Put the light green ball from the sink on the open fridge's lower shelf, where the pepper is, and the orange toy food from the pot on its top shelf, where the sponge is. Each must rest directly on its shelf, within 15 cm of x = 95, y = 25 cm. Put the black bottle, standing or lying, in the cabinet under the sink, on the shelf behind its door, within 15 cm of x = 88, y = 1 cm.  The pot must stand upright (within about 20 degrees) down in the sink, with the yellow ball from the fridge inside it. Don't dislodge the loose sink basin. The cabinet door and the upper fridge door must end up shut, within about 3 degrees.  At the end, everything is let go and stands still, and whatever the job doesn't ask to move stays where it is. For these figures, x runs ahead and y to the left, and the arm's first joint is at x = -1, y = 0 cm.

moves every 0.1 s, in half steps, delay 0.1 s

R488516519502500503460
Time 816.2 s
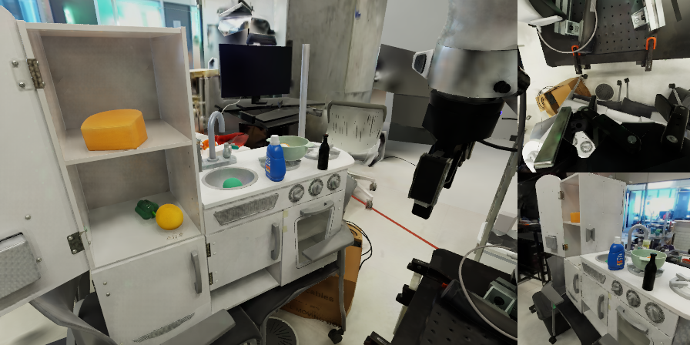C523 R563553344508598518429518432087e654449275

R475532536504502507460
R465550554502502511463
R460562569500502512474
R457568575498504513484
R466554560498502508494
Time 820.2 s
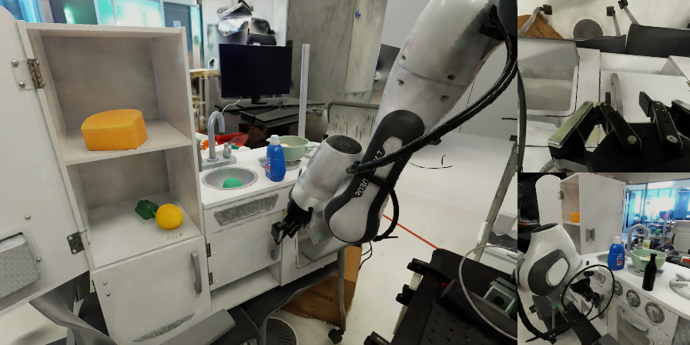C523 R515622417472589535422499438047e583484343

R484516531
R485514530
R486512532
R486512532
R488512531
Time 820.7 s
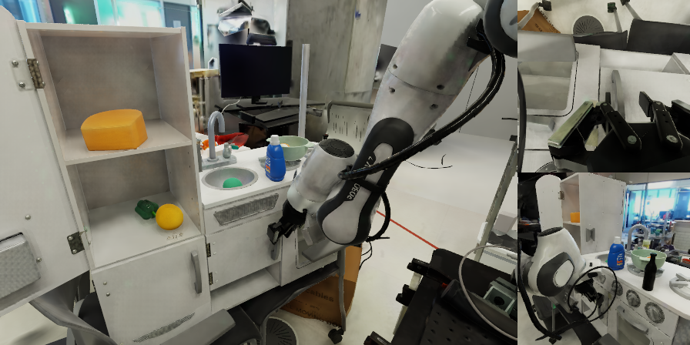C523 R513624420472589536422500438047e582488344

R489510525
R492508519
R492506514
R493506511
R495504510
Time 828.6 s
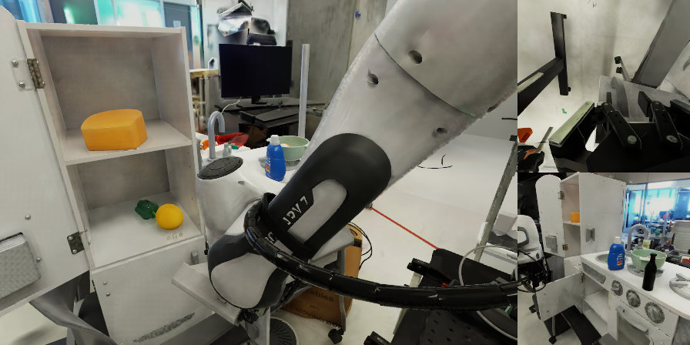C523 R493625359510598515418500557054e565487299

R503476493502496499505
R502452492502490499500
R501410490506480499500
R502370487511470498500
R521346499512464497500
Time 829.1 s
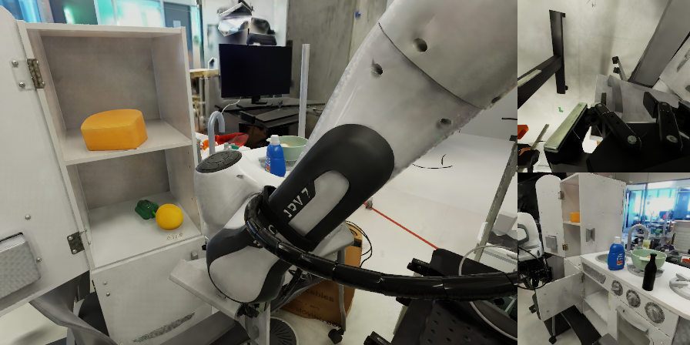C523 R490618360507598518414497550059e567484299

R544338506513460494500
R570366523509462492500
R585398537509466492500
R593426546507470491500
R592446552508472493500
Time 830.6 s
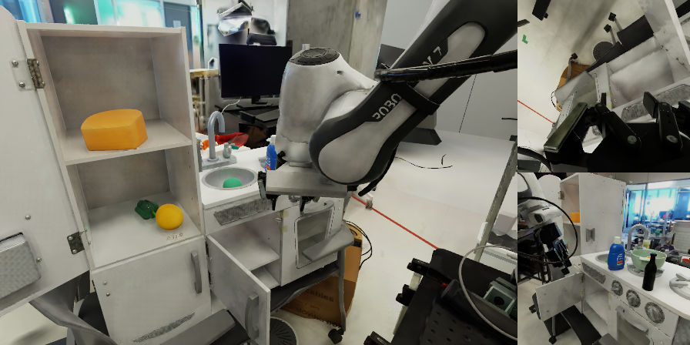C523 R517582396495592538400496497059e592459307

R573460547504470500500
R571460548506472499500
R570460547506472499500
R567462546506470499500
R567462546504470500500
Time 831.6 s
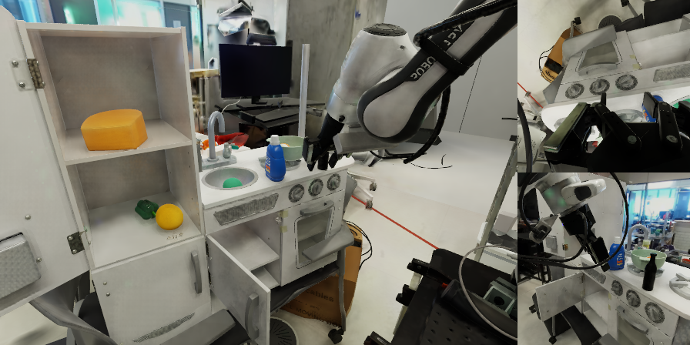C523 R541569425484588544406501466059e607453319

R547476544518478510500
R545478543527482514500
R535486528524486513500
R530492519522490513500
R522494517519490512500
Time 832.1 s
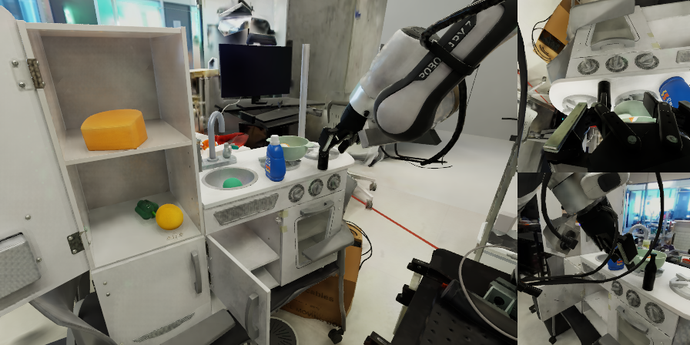C523 R549565437474580555410500457059e611453324

R518496517518492510500
R514500515517492509500
R510502508513494506500
R504504502510492505500
R500504500509492504500
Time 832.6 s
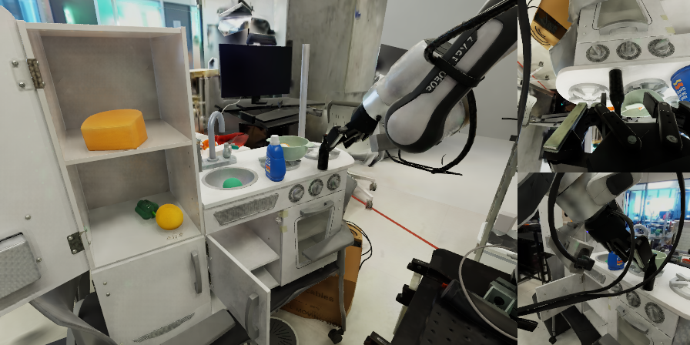C523 R553563443469572562411500455059e613454329

R500502500509492504500
R502502499509494504500
R500502500509492504500
R497504495507492503500
R496506489504494502500
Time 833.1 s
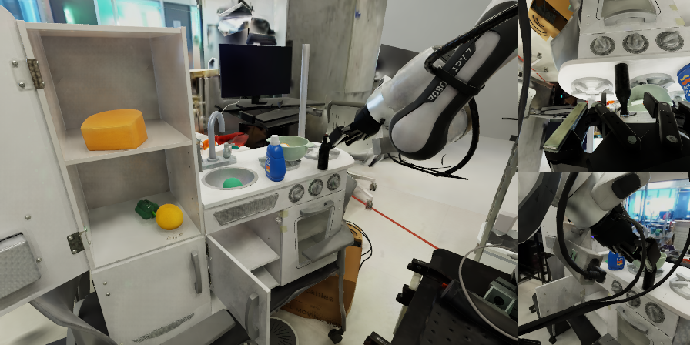C523 R555563446466567566411500454059e613456331

R492504486
R488504484
R487504482
R489504481
R492504484
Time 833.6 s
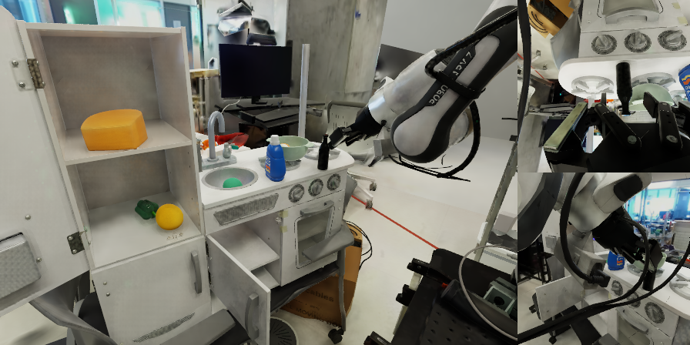C523 R555563446465567566412501453059e613456332

R494504487
R498502492
R500498496
hold
hold
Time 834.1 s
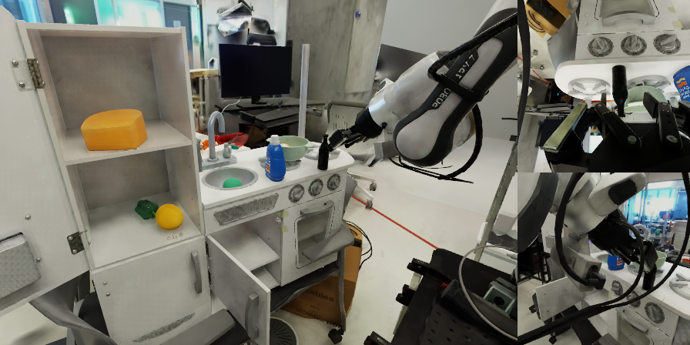C523 R554564444464567565412500452059e613456332

hold
hold
hold
hold
hold
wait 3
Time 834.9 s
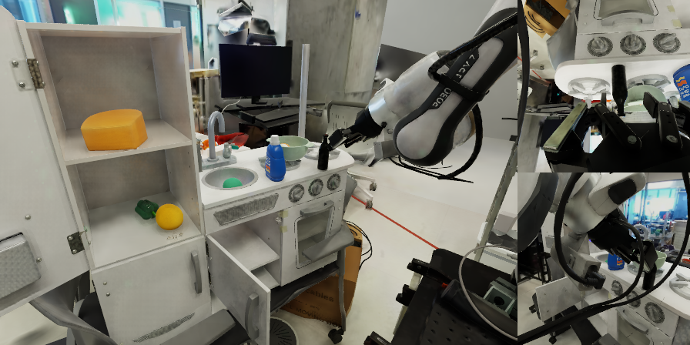C523 R554563444464566566412500452059e612456332

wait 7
R489516513
R480530529
R472546543
R466554556
R463558559
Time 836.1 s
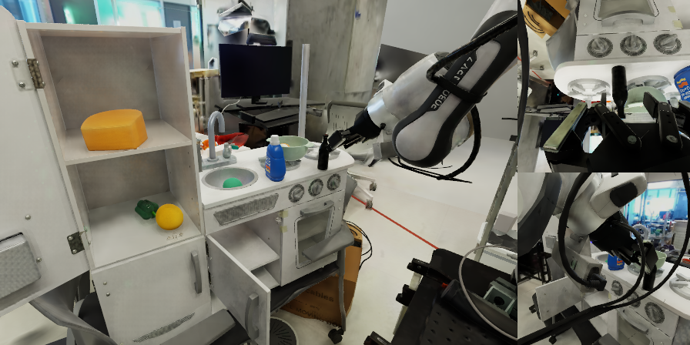C523 R553566446464567565412500452059e611458334

R463554559
R466546553
R471538548
R474532542
R478524534
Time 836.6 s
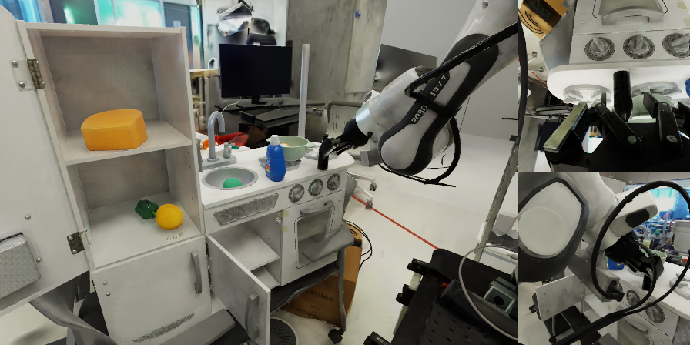C523 R550572452465567565412501452059e607463340

R478524530
R478524530
R478526530
R476526531
R480524529
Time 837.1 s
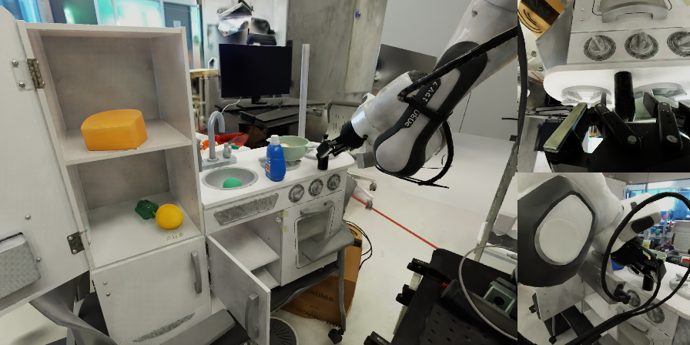C523 R549574454465567565412501452059e605465342

R481520523
R484518519
R485514518
R484514516
R486514515
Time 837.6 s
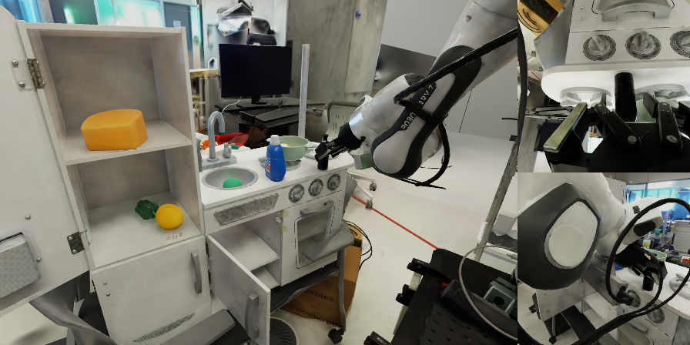C523 R548575455465567565412501452059e605467344

R488512514
R491510512
R495504508
R498500504
hold
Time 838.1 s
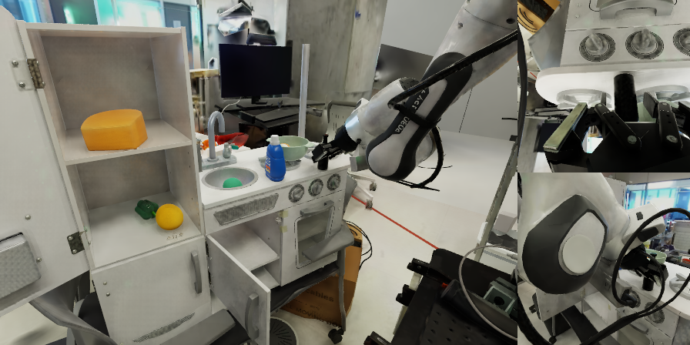C523 R546577458464567565412500452059e604469346

R501496497
R501496497
R502496496
R502498496
R502498496
R502498496
R502498496
R502498496
R502498496
R502498496
R502498496
R502498496
R502498496
R502498496
R502498496
R502498496499498498460
R501500497499498498460
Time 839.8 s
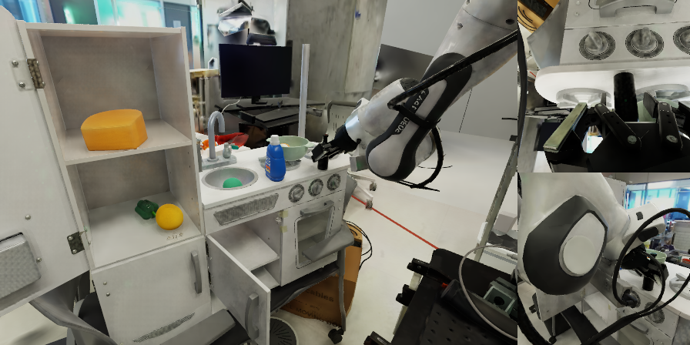C523 R546577457464566565412500452056e604469346

R502500499499500498460
R500502500498500501460
R500502500498500501464
R500504500500500500469
R500504500499500498469
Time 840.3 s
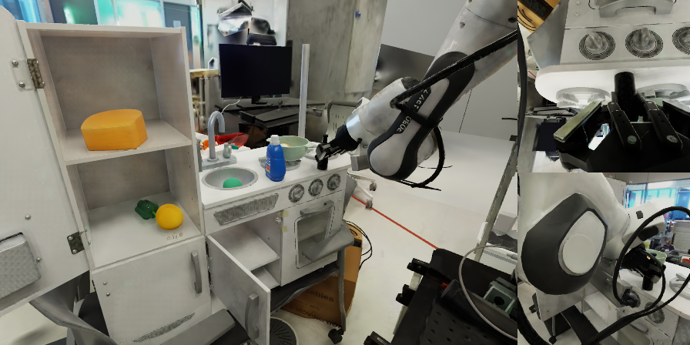C523 R547576457463566565413500451030e605468346

R500504500499500498469
hold
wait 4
R504480491
R510458482
R513456452496498498490
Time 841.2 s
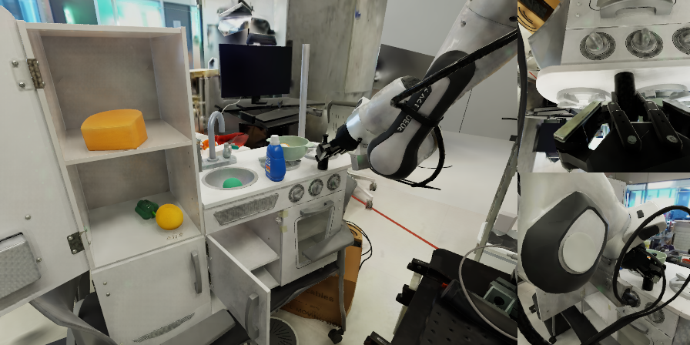C523 R547576457464567565412500452030e606467344

R516458425492496495490
R518466410491494493490
R515478397489492493490
R513486394489490493490
R512494392489490490490
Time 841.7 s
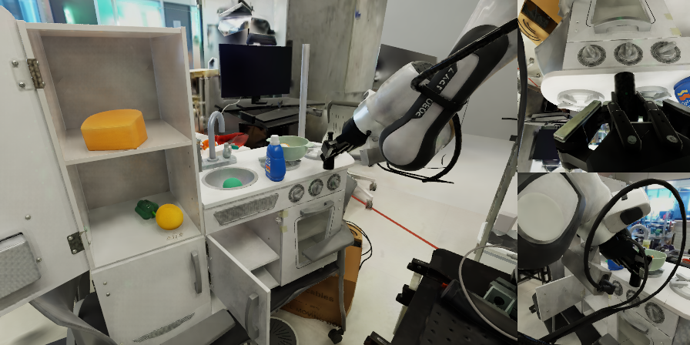C523 R549572443465573559414499450030e610459337

R509494418493492492490
R492506425497492495490
R480520432498492497490
R471534433498492497490
R476526452501494497490
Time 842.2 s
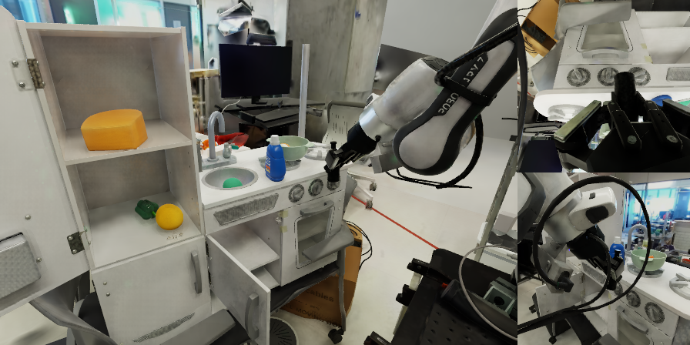C523 R546576427465578552416499445030e611455330

R468532466503494498490
R458540476504494500490
R448552480504494500490
R455546492507496500490
R448548494507496500490
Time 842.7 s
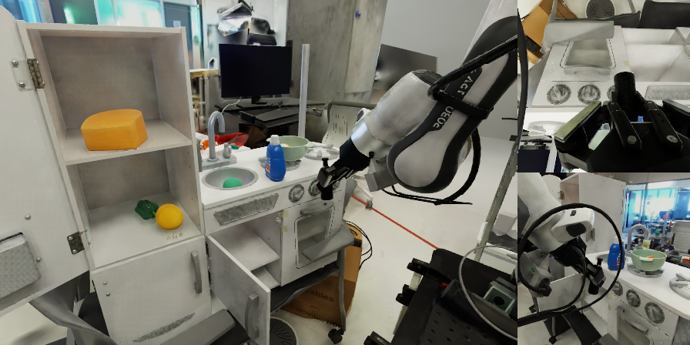C523 R540584417465581547418498442030e605457329

R441550498507494500490
R432556496510494501490
R442546505510496501490
R440550501508496502490
R436554499508494502490
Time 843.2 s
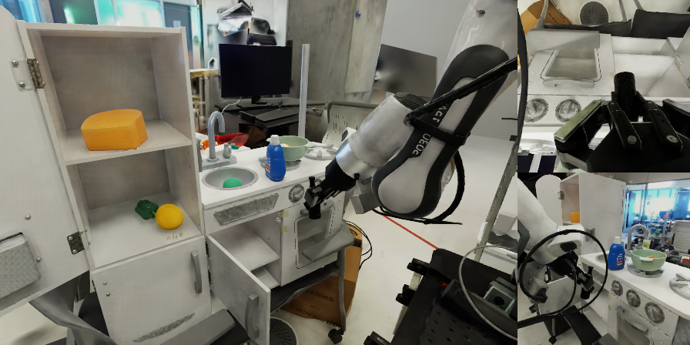C523 R531594411464582545420499440030e596463330

R431558497508494502490
R440546501508496505490
R436552501508496505490
R433558501508498505490
R427566499507498503490
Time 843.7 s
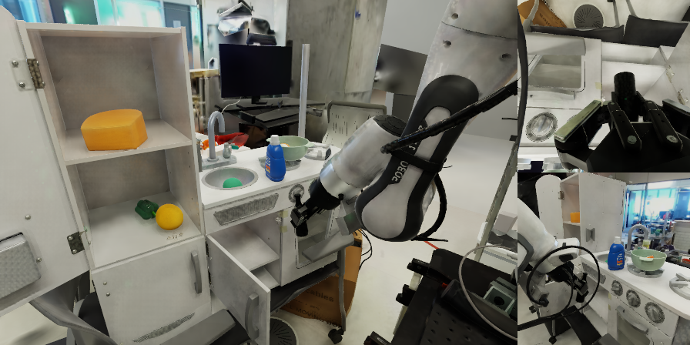C523 R522604406464583543423500436030e587470330

R437554503508498505490
R436562510509498507490
R439568518508500509490
R436580522508502509490
R444566524508502509490
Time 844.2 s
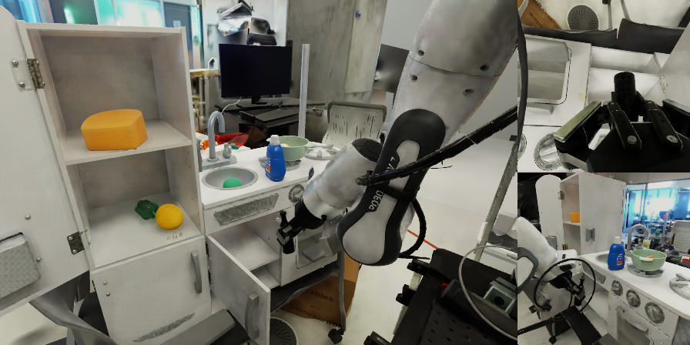C523 R514615404463583542425500434030e579480332

R443570534511504510490
R443572541511504510490
R438580549512504512490
R448562541511504510490
R441556554514502515490
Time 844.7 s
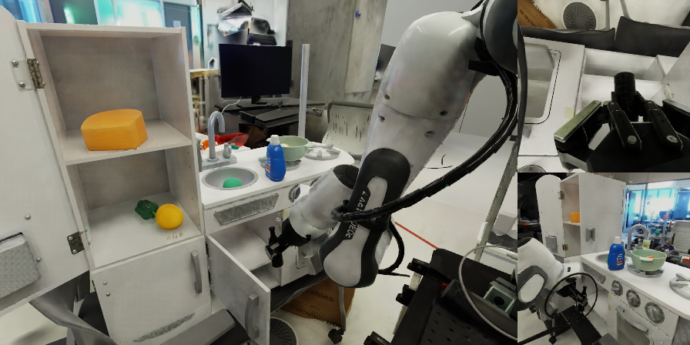C523 R507628407463582543425501434030e572493334

R433550564518502517490
R439538562518502517490
R436534576519504519490
R434530584519504519490
R441522580518504517490
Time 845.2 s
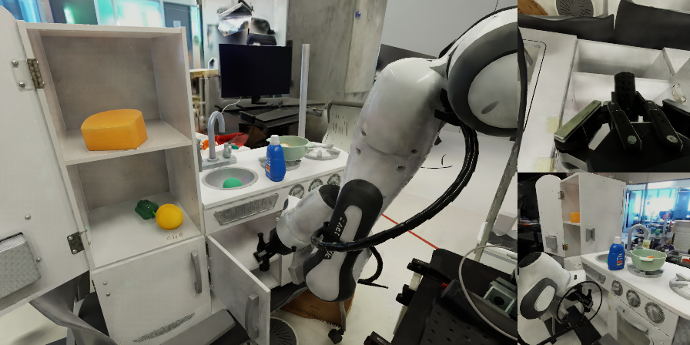C523 R499635414459578547425500434030e568506337

R443520579518502517490
R447518571518502517490
R450518568518502517490
R456516559516502516490
R463518550515502514490
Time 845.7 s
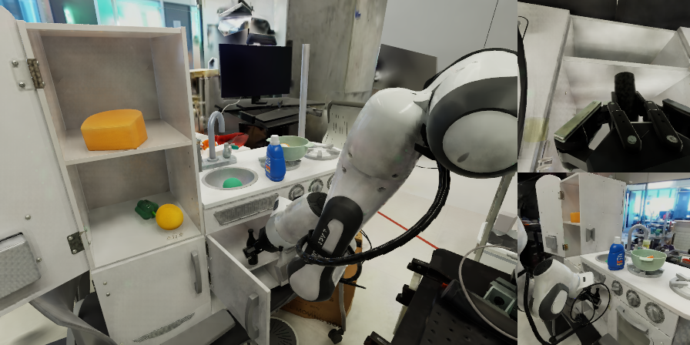C523 R491638424455573552425501434030e567517339

R467516543513502513490
R473516537512502512490
R477512532509502511490
R481512530508502509490
R484514528508502509490
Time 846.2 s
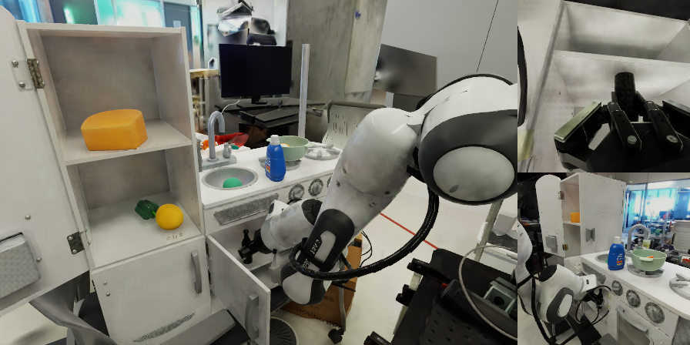C523 R488641427453570554425501434030e567524340

R486516527507502508490
R488516523507502508490
R490512522506502506490
R491508520506502506490
R492504519506504506490
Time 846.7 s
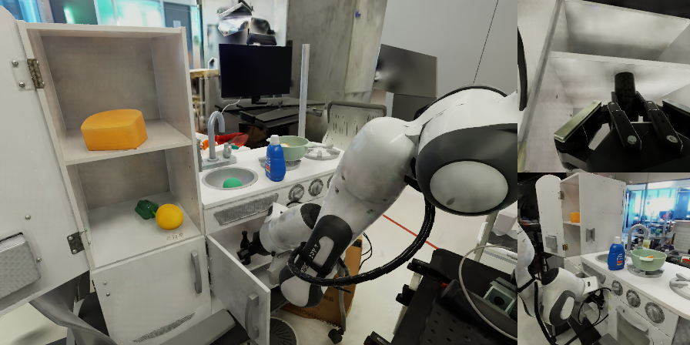C523 R487643428453569554425501434030e567528340

R494502518504504507490
R495502515506504506490
R495502515506502506490
R496502512505502504490
R494502506
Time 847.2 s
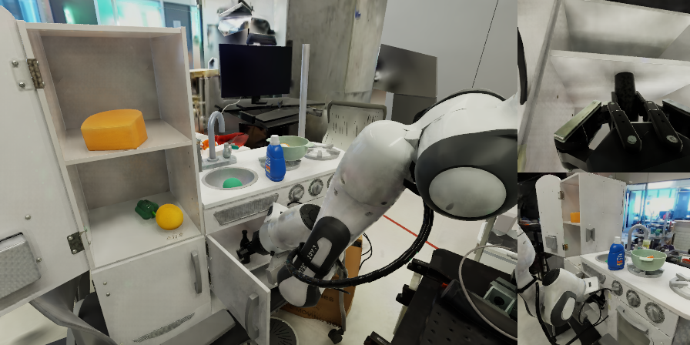C523 R487643430452568556424500435030e567529340

R497502502
hold
R500502496
R502502496
R502502496
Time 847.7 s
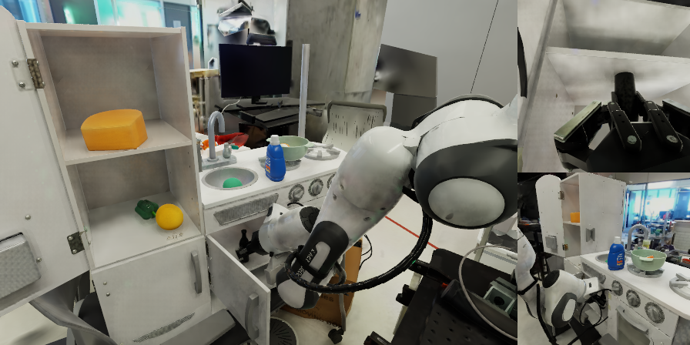C523 R486643431452567557424500435030e567531340

R502502496
R502502496
R502502496
R502502496
R502502496
R502502496
R502502496
R502502496
R502502496
R502502496
R502502496
R502502496500500500524
R502502496500500500524
R502500496499500498524
R500496500500500500517
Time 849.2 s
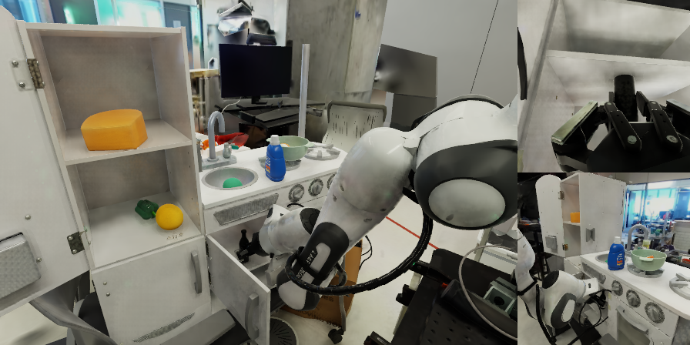C523 R487645430452567556424501435047e567531340

R512480488497500499507
R526472473493500497500
R541460452490500495500
R551448434488500491500
R543450439489498490500
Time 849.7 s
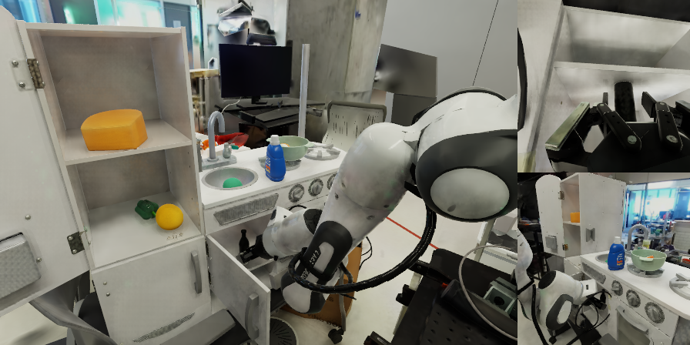C523 R491643426454570555423500436055e567525339

R551432425486496488500
R558416411485492486500
R567396401481490484500
R573378393480490482500
R558400414484492484500
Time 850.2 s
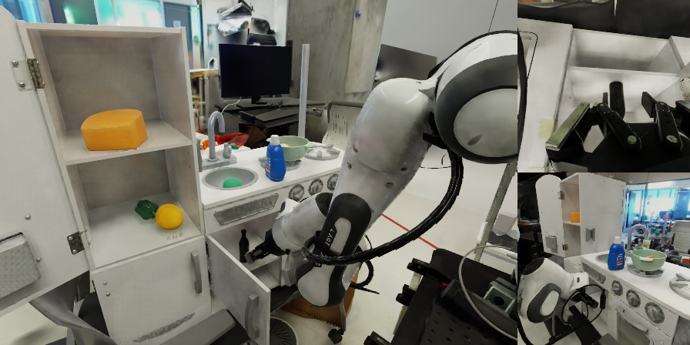C523 R499632414458576549424499435055e568505335

R551392413485488483500
R543382413486486485500
R533366412488482484500
R526350412488480484500
R505368408490478487500
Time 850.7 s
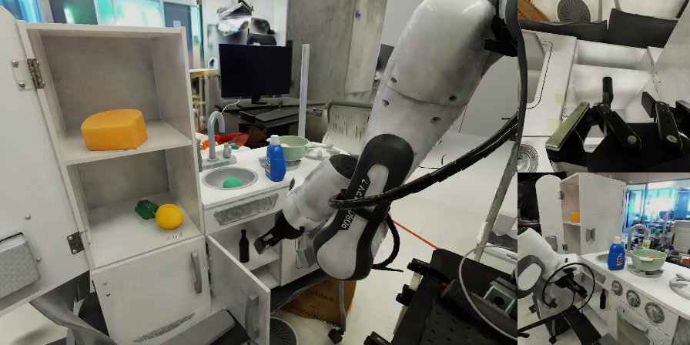C523 R503613401461583541426499432055e576482329

R489392408493478488500
R479420407495478491500
R465452411498478492500
R457472416500478493500
R449484423501478495500
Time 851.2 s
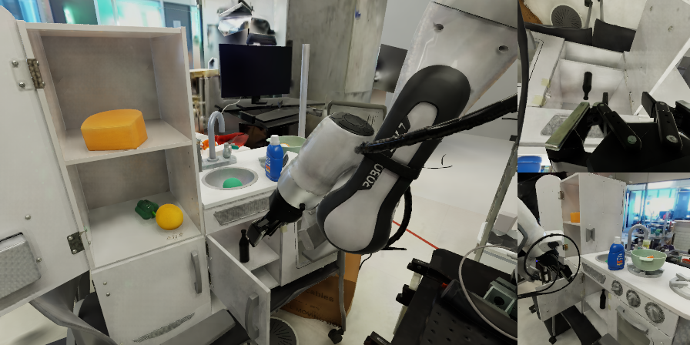C523 R497600384460585533433498426055e583469320

R463486450501482495500
R459486455502484496500
R452484454502484496500
R438484444502482496500
R446486458502486496500
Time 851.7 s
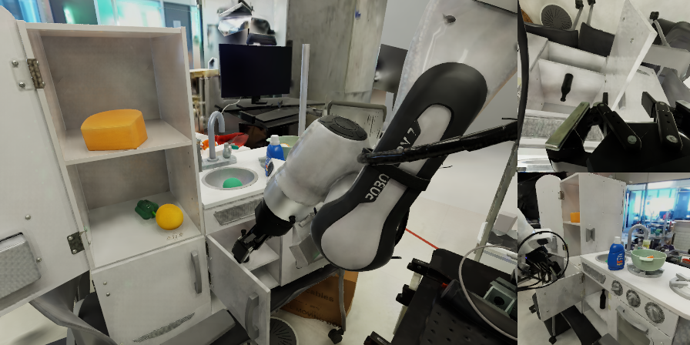C523 R490600372459586529440498420055e581469315

R444496457502484496500
R442508458503484498500
R434518453503484498500
R446548465503486498500
R459572483502490499500
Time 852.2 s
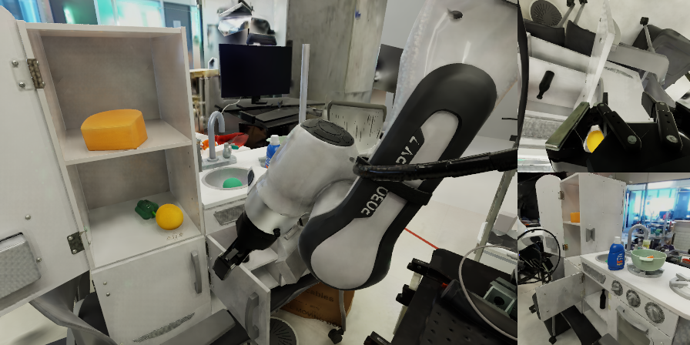C523 R482601361457587526447499415055e578471312

R474590499
R501572529503500501500
R523550549502504503500
R533524559501506506500
R541504571501510506500
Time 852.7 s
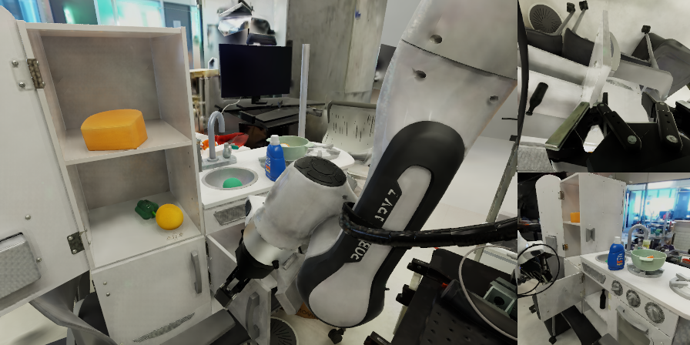C523 R485615363460587527446501416055e573478314

R547494574500512504500
R546490573500510504500
R542490577500510504500
R536488583502510503500
R531488582501510502500
